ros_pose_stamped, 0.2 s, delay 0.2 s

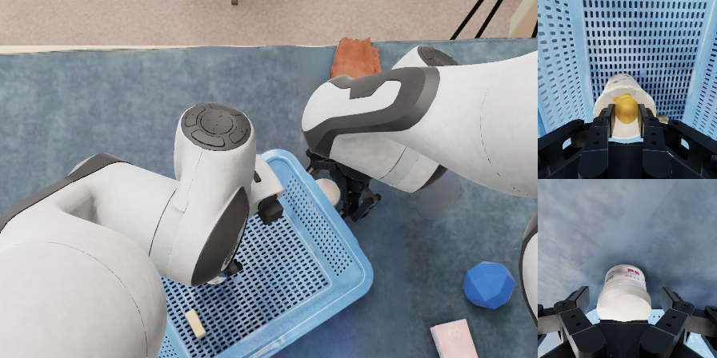R 382 -35 30, -26 33 -91, -77 -63 0, 79. L 243 129 96, -19 9 -98, -77 -63 10, 25. Camera 81 20 891, 35 5 -94, 13 -99 0
right_pose: {position: {x: 0.3815, y: -0.0348, z: 0.0298}, orientation: {x: -0.883, y: 0.417, z: 0.194, w: 0.093}}
right_gripper: {position: 0.0787}
left_pose: {position: {x: 0.2433, y: 0.1293, z: 0.0960}, orientation: {x: 0.896, y: -0.430, z: -0.106, w: 0.003}}
left_gripper: {position: 0.0250}

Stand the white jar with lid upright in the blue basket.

right_pose: {position: {x: 0.3831, y: -0.0358, z: 0.0319}, orientation: {x: -0.883, y: 0.417, z: 0.194, w: 0.094}}
right_gripper: {position: 0.0785}
left_pose: {position: {x: 0.2433, y: 0.1306, z: 0.0957}, orientation: {x: 0.897, y: -0.429, z: -0.107, w: -0.001}}
left_gripper: {position: 0.0002}
